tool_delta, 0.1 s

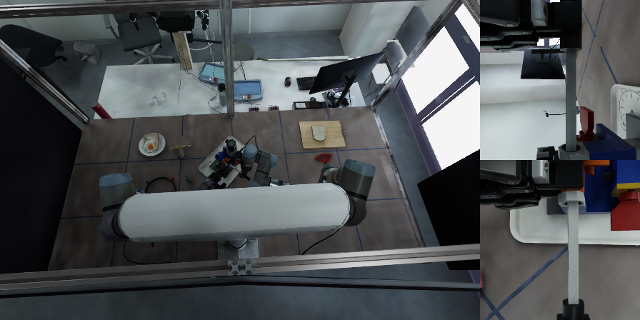R 26 1482 577, -10 99 -9, 62 13 78, 19. L -81 1483 655, 62 12 77, -8 99 -8, 20. Camera 1651, 0 91 42, 100 0 0

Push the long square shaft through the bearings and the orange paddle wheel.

R501501499500500500481 L500500500500500500515
